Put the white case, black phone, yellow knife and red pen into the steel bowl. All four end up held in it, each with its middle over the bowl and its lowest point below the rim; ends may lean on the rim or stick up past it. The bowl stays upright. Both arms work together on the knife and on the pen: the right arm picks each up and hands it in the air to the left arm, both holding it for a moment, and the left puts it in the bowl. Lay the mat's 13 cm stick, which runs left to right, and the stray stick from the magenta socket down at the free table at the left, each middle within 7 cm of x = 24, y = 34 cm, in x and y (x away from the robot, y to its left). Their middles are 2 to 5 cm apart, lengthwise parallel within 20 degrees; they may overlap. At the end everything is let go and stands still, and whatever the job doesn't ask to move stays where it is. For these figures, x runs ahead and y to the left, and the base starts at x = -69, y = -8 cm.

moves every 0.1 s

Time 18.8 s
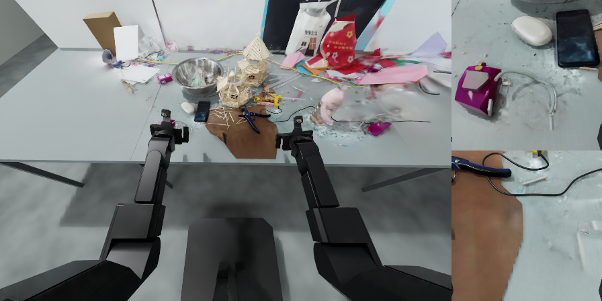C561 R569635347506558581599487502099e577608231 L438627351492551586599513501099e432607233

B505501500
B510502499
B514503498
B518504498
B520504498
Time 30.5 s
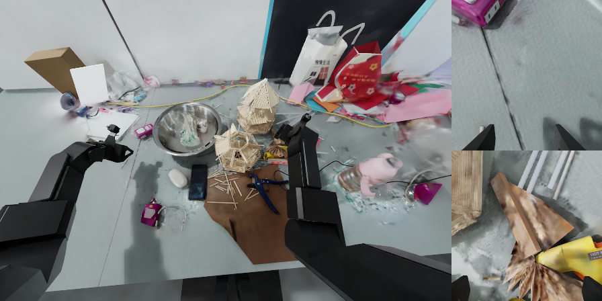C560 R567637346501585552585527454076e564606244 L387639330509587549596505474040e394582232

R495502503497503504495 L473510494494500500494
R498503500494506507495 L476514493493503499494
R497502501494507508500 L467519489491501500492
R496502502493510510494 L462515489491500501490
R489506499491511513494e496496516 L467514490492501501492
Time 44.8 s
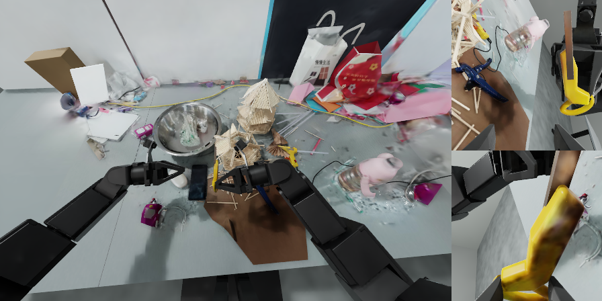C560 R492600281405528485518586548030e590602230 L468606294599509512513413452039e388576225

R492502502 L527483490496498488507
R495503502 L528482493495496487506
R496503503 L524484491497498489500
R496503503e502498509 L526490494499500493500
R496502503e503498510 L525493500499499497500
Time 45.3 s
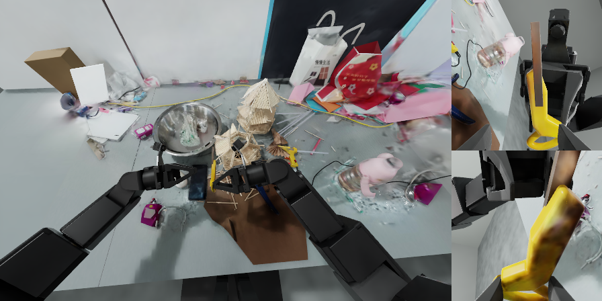C560 R491600281405527484517586548030e589602231 L479601292599496516503409458044e393581223

R498502501 L527492501500499496500
R500502500 L518491500501500496500
R500502500 L513495501
L512497503
L514495503
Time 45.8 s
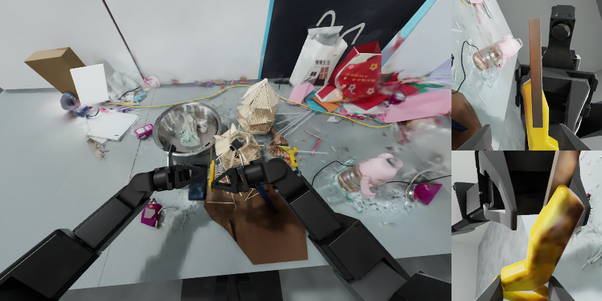C560 R490600281405528483517586548030e589602232 L486601291598495516502409459044e396585222

L512493504
L510492505
L509493505
L511494505
L511493505
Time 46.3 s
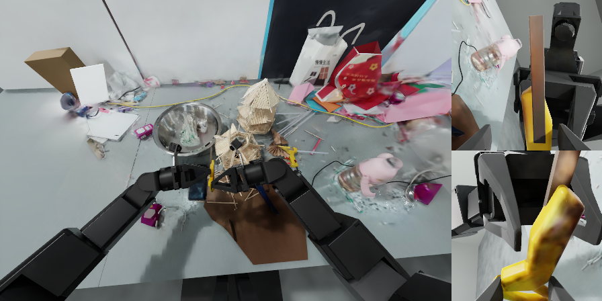C560 R490600281405527484517586548030e589602233 L490600292598494516501409459044e399587223

L510493505
L507493504
L504494504
L503494504
L503494504
L502495504
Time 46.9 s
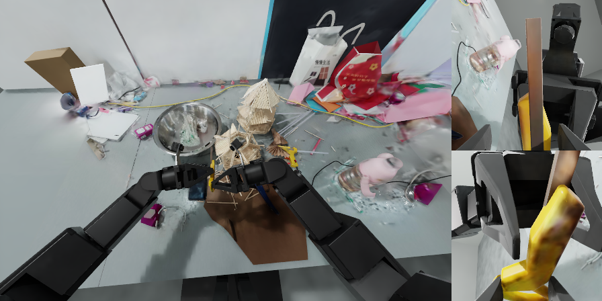C560 R490600281405528484517586548030e589602233 L492600292598494516501409459044e400588224

L502495504
L502496503
L501498502
hold
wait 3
L500498499500500500494
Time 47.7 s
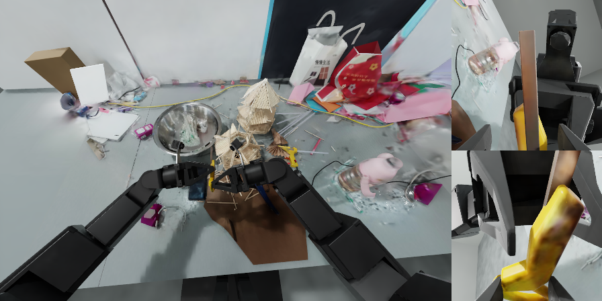C560 R490600281405528484517586548030e589602233 L492599293598493516500409458044e400588224

L500496498500500500494
L500496498500500500488
L499498498500500500488
L498501499500500500488
L498501499499500500488
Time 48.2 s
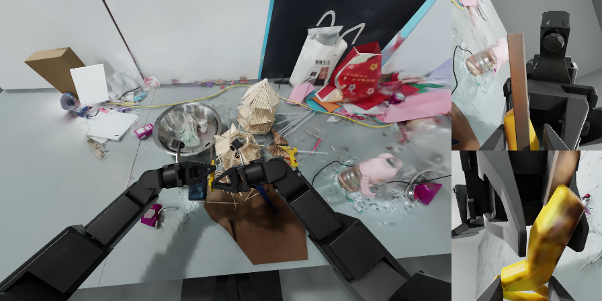C560 R490600281405528484517586548030e589602233 L493597293598492516500409457025e400588224

L498502499499500501488
L498501499500500501489
L499500499500500500494
L499500499500500500494
L499500499499500500494
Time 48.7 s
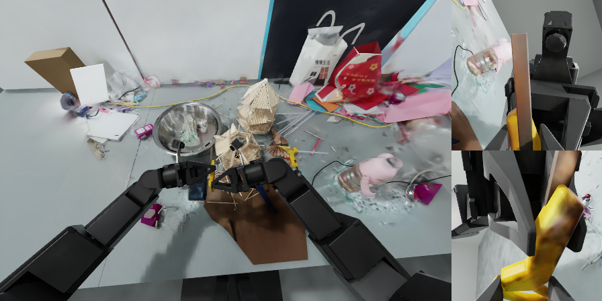C560 R490600281405528483517586548030e589602233 L493598293598493516500409458020e400588224

L499501499500500500504
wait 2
R501500500500500500523
R501500500500500500523
R501500500500500500516
hold
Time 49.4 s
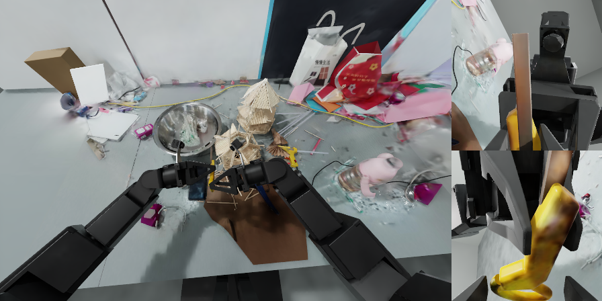C560 R490600281405528483517586548052e590602233 L493597293598492516500410457020e400587224

R513496503 L486502499
R526492505 L472503497
R536494510501503498500 L466510505497498507500
R537492512501505497500 L470518512495496512500
R536491509501504498500e530484497 L474512516497496512500
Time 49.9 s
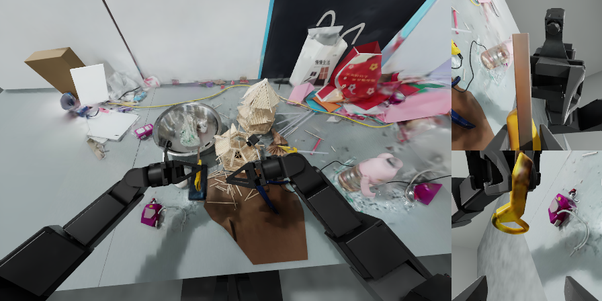C560 R504600285406530486521587545052e599598232 L481600294598502518509409460020e393581224

R535496510501506496500e530483496 L480509519498496512500
R535504513499508492500 L484507520499497513500
R531503513499509493500 L487502522500497512500
R530503512500509493496 L489500523501497512500
R532506511499510492500 L489500522500497513500
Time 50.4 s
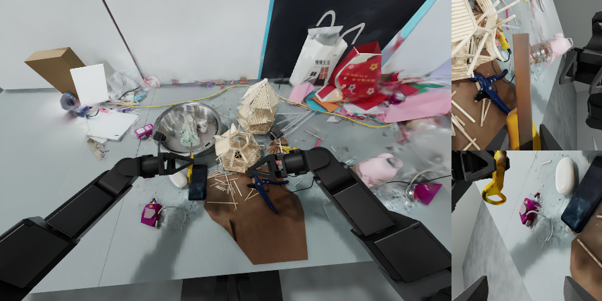C560 R521602293409542499538584539050e610591230 L473607303594526523533411467020e388576228

R529506510499509492500 L491499520500498511500
R528506510499509492500 L492498519501498511500
R529507511499509492500 L492502520500497512500
R528507510499508492500 L494500517500498511500
R529508511498509492500 L494500517499499511500
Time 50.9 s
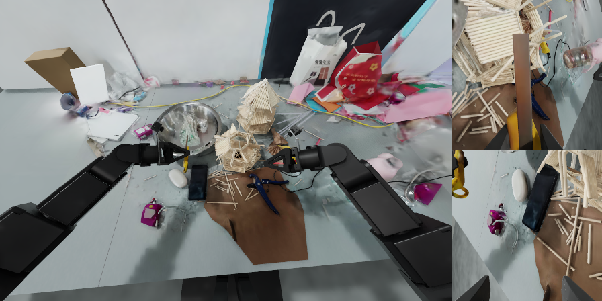C560 R535607300417554511555578528048e617586228 L467610312584547527553420473019e386573233

R531509512498510491500 L493501518499499512500
R529509511499509491500 L493500518500498511500
R529509511498509492494 L494500517500498511500
R531511512498510492494 L494502517499498512500
R532512513498510491500 L495500517499498511500
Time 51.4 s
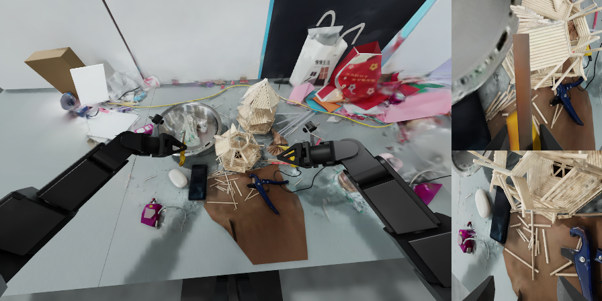C560 R549610307428566522570570516042e621583228 L462613320570566528571433480019e386571241

R533514513497510491500 L495499517500499511500
R532514515497510491500 L496501517499499511500
R532513515498510492500 L497501517499498510500e507502518
R531511518499510492500 L497502519499498511500
R533513520498511491500 L499504518498498511500
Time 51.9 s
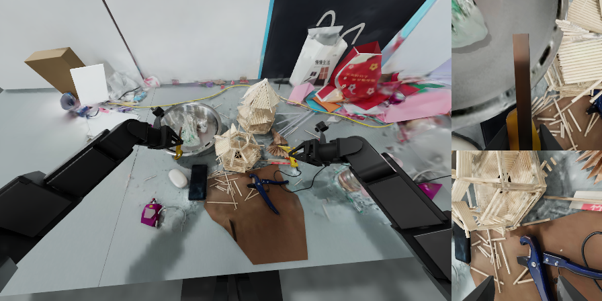C560 R563617313443577529581559500042e623580229 L456615327552581528585450485019e387570249

R530513519498510491500 L498504518499498510500
R530515519498510491495 L495504519499497510500
R529517518498510491495e496503509 L494507518497497512500
R526517516497509492500e495504509 L497505519498497511500
R523517516497509493500 L497504520499497510500
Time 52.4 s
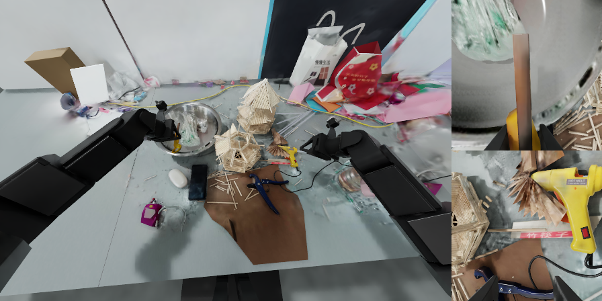C560 R580623323463586536588545484037e623580233 L451618334532591528595469492019e391568259

R523518519498510492500 L495507519498497512500
R518519516497509494500 L495507519497497511500
R517520515497509494500 L496505520498498511500
R520520517497510493500 L493506521498497513500
R517519515497509494500 L494506519497497511500
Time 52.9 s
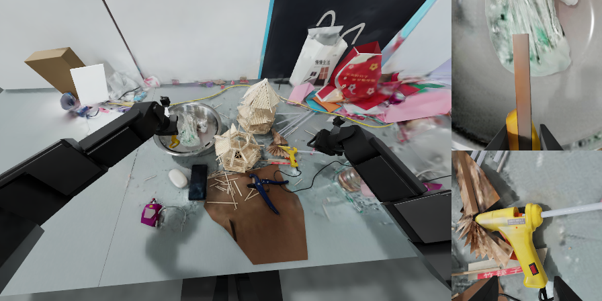C560 R593630331482591538589531467037e622580240 L446621342510597524600491498019e396566270

R518519516497509493494 L495506520498497511500
R520522516496509493494 L493507521498497513500
R517520515497509494500 L494507520498497511500
R518520515497509493500 L494506521498497511500
R518522515496509493500 L491507522497496513500
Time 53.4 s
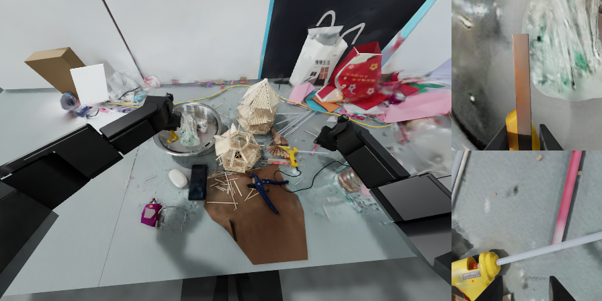C560 R606637340502593536586517452031e618580249 L441625350488597520599512503019e403564281

R517521516497509494500 L492507521498496512500e520487528
R519520516497509493500 L491509522498496512500e523487528
R520523515496510493500 L486512523497497514500
R516521514496509494500 L487512522498496513500
R510518509496506496500 L488519518498497510500
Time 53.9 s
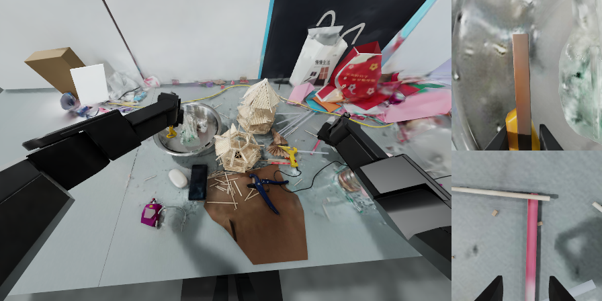C560 R617644348518593532579505439031e613580260 L435630358468594515595531508019e412560291

R507516506497505497500 L485526516498498509500
R504513504498504497500 L484525512498496508500
R496509503 L488524506499497505500
R492507501 L492522504
R491505501 L493523499
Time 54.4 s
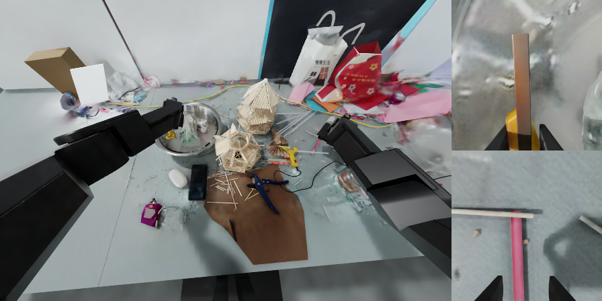C560 R622647349524593528575500434031e611580264 L428641365459590515591540509019e422563295

R491504501 L496520496
R490504501 L499520494
R490504501 L502519494
R492503501 L503517495
R497501500 L504513495
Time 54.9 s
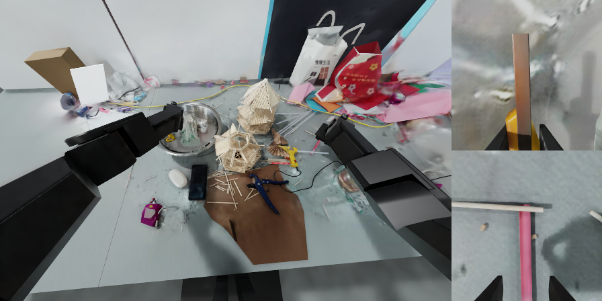C560 R620648350524593529576501435031e610580265 L426647364458590514591541510019e426565296

L504512495
L504513495
L505515495
L506515494
L505513494
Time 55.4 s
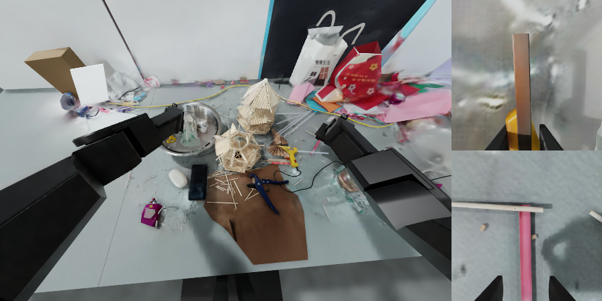C560 R620648350524593529576501435031e610580265 L426650365458590515591541510019e428566296

L504509494
L504507495
L505506495
L505506495
L505506496
L505505496
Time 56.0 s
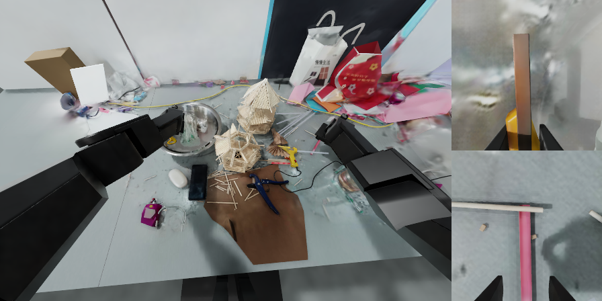C560 R620648350524593529576501435031e610580265 L427652364458590513591541510019e429567296

L503503498
hold
hold
hold
L500500500500500500514
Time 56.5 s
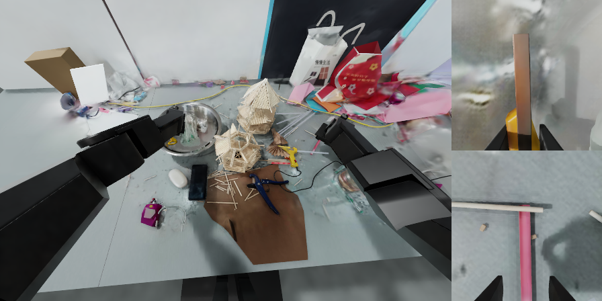C560 R620648350524593529576501435031e610580265 L427652363459590513591540510021e430567296

L500499500500500500510
L500499500500500500506
hold
L503486501
L506472501
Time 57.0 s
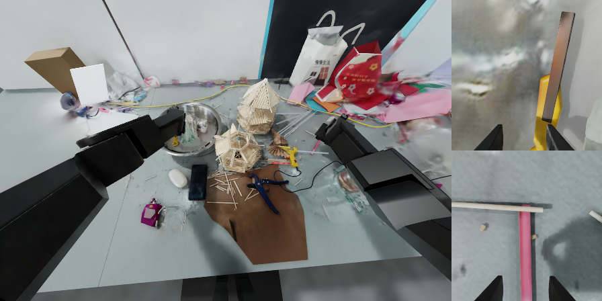C560 R620648350524593529576501435031e610580265 L429651362459591510591540511029e428566295

L511452505502503500500
L510441506502503501500
L519438503503510499500
L528443495503516497500
L529468479500519497500
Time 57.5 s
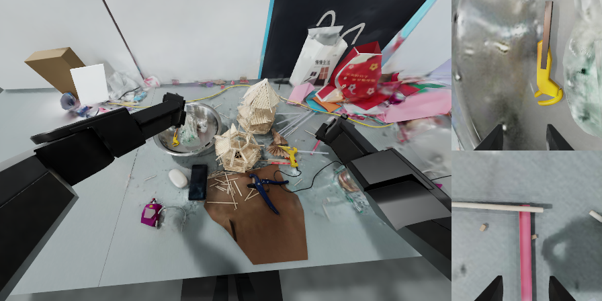C560 R620648350524593529576501435031e610580265 L437629357462592513592538500029e415559293

L525486473498519497500
L517494479498514498500
L515499475498513498500
L516502468497515499500e486490495
L512501471497513499500e488487499
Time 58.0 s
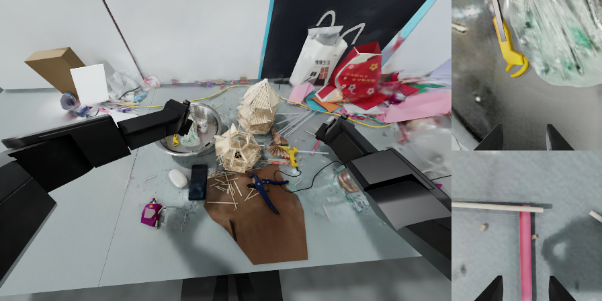C560 R620648350524593529576501435031e610580265 L446628347470594518592533478029e408557290

L513497474497515499500
L516488481500516498500
L513489483500513498500
L514493479499513498500
L515495474498515498500e493487502
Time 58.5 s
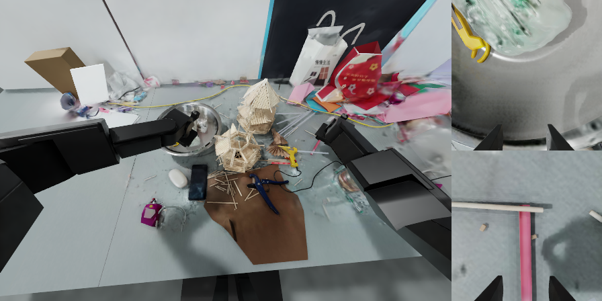C560 R620648350524593529576501435031e610580265 L455628333479596518584528454029e404555288

L511497477498513499500e495486504
L511494478498514500500
L515491480499515498500
L512493481499512498500
L512496479499513498500
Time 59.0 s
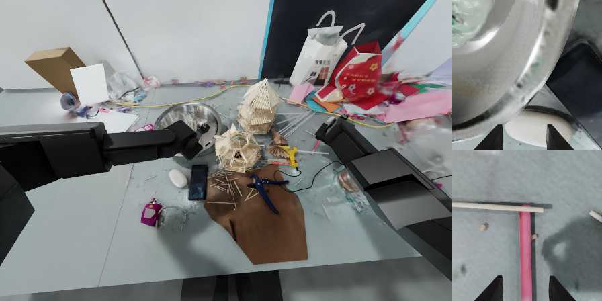C560 R620648350524593529576501435031e610580265 L462628322485597517574522436029e403553288

L513500474498515498500e499493503
L510501477498512499500e500492504
L510501478498513499500
L514502480499515498500
L511502482498512499500
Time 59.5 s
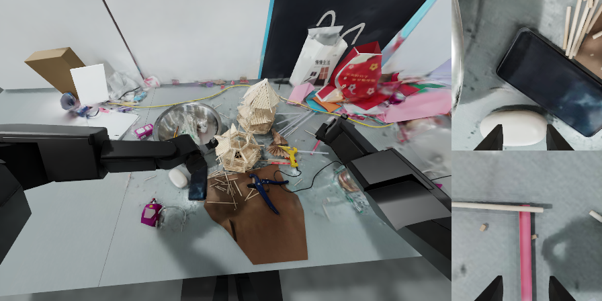C560 R620648350524593529576501435031e610580265 L469631310493599515557517420029e403553289

L512507479498512498500
L517511475498516497500
L514510476497513498500
L515513473496513498500
L516515471496516498500
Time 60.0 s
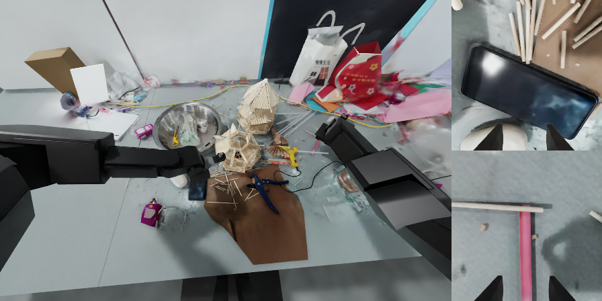C560 R620648350524593529576501435031e610580265 L476636300501599512537511408029e406555289

L513513475497512499500
L513514475497512499500
L514515474497515498500
L511514477496512499500
L509513480497510500495
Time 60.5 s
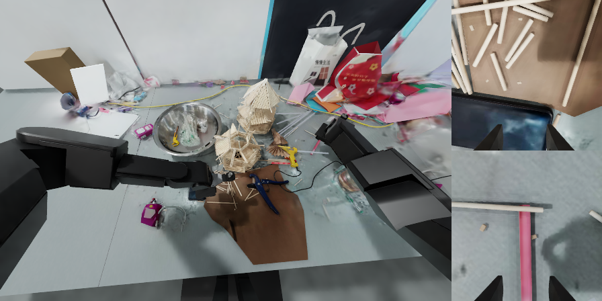C560 R620648350524593529576501435031e610580265 L484642289507600505516504401028e411559291

L506512485498509500495
L507512484498509500500
L505510486498507500500
L504508489499505500500
L500506493500503500500
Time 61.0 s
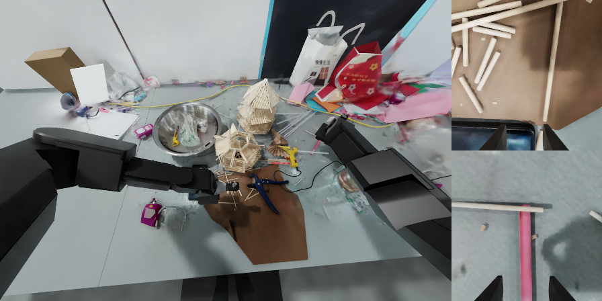C560 R620648350524593529576501435031e610580265 L488645284509600502504502400024e415561292

L500506493499503500500
L500506493499504501500
L501506493500504501500
L503506492500504500500e503506498
L502506491499504500500
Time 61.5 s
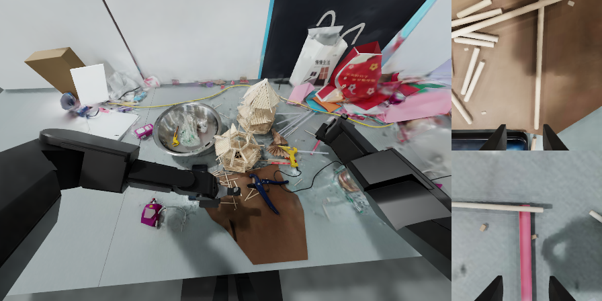C560 R620648350524593529576501435031e610580265 L489647280510600500498500400024e416562292

L501505493
L501502500
hold
L499502501
hold
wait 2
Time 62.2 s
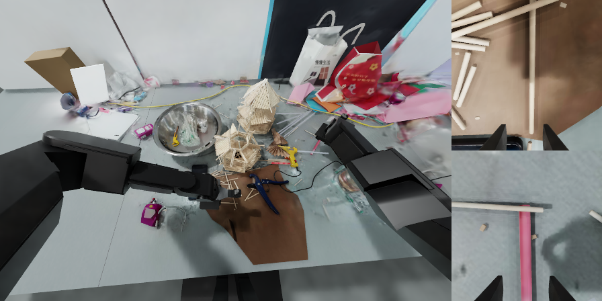C560 R620648350524593529576501435031e610581265 L490648280510600500497500400024e417564292

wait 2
R500510500500499500500 L499510497
R500518500 L499518495
R500523496498500501500 L497520493
R496521498 L497517496
R496515500 L498514500
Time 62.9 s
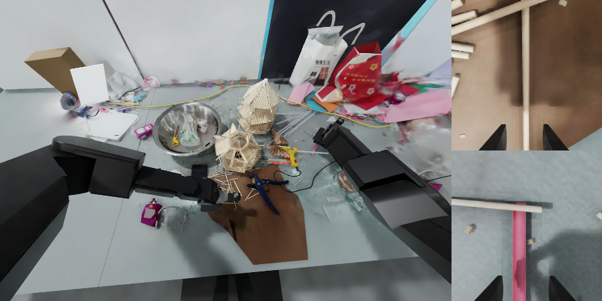C560 R621655349525593529578499437031e608581266 L490655279510599500497501400024e418567290

R497511501 L498512500
R496509502500500502500 L498510498
R497508502 L498508498
R497507502 L499507498e499506494
R496508502 L499508499e500507494
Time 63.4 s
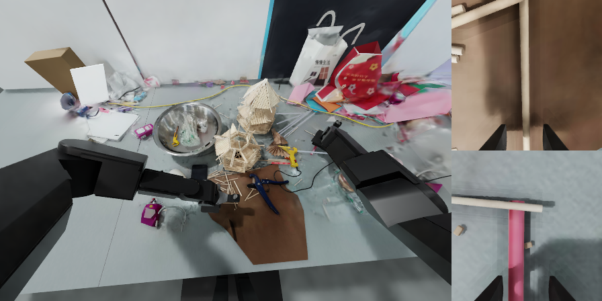C560 R621658349524593529578499438031e607582267 L489659279509600501496501400024e419569290

R495508502 L500508499
R496505502 L500504503
R496502502 L500502504
R497500503 L500502504
R497500503 L500502504
R497500503 L500502503
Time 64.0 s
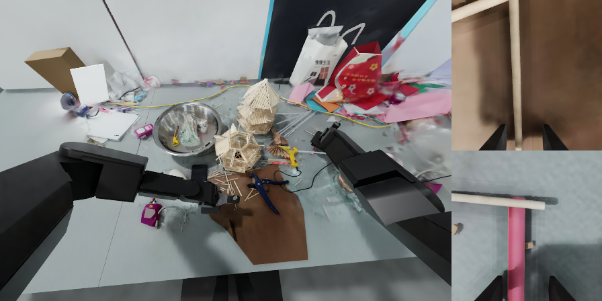C560 R621660349524593528578499437031e606582267 L489660277509600499496500400024e419570288

R496500503 L500502503
R497500503 L500502503
R497501501 L500502503
L500502503
L500502503
L500502503
L500502503
L500502503
R500500500500500500494 L500502503500500500494
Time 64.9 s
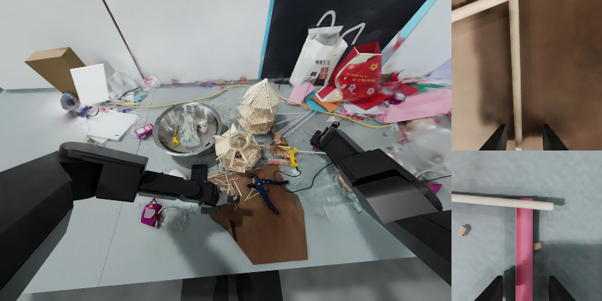C560 R620660350523593529578500437029e605582268 L489660277509600499496500400023e419570288

R500500500500500500494 L500502503500500500494
R500500500500500500488 L500502503500499500488
R500501500500500500488 L500502503500499500489
R500500500500500500489 L499502502500499501491
R500500499499500500492 L498502502500500501494
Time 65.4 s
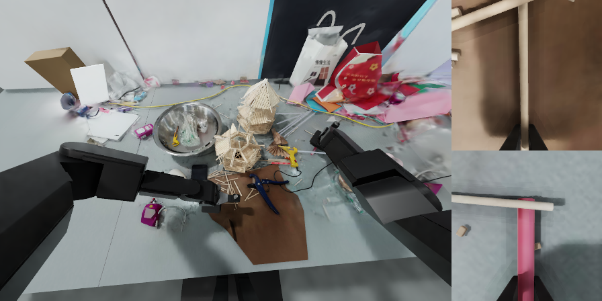C562 R622664344524593529577500436010e606585262 L491664274510599500495500400004e421574285

R500500500500500500494 L498502501500500501495
R500500501500499499495 L498502500
R500500500500499500495 L498502500
R500500500500500500495 L498502500
R499499502500504500504 L498499500500500503504
R497499503500509500500 L498496499500500505500
R493498507500515500500 L498496491500500504500
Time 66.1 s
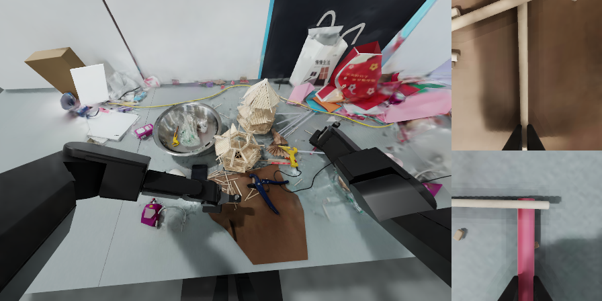C560 R620660350526593526571499430009e603582270 L490660278506600500497501400003e421571289

R491498509500518501500 L497497484
R491496510500516507500 L498498475
R495494508499515511500 L499498468
R504492503499514512500 L496491471
R503492503501511515500 L492486477498501498500e481502487
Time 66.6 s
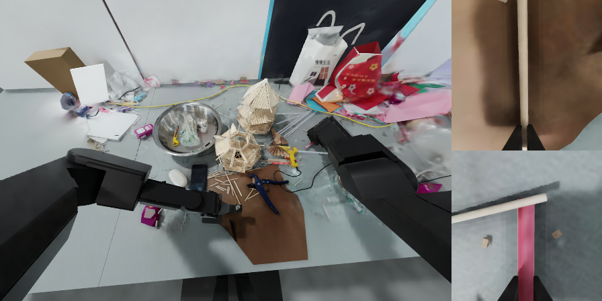C560 R615658353519596519552507415009e597580278 L490660270504600500496500400003e421573286

R504493502502508514500 L486474488500500497500e472491489
R508492500502507513500 L484465492499498496500
R512492498502506510500 L488465497500500496500
R514492497502506511500 L492467503501500496500
R511490498502506515500 L493468508502500496500
